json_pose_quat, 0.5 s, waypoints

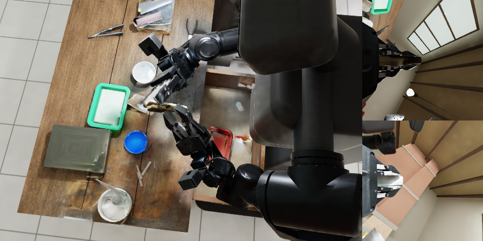R 295 20 302, 21 81 55, 72 25 -64, 31. L 248 27 251, 63 -62 47, -72 -25 65, 31. Camera 203 248 948, 3 -28 -96, -99 -11 0
{"right": {"position": [0.295, 0.020, 0.302], "rotation": [0.784, -0.462, -0.101, -0.401], "gripper": 0.031}, "left": {"position": [0.248, 0.027, 0.251], "rotation": [0.612, 0.515, 0.012, 0.600], "gripper": 0.031}}

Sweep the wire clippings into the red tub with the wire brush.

{"right": {"position": [0.295, 0.020, 0.301], "rotation": [0.782, -0.466, -0.101, -0.402], "gripper": 0.000}, "left": {"position": [0.247, 0.027, 0.251], "rotation": [0.612, 0.515, 0.011, 0.600], "gripper": 0.046}}
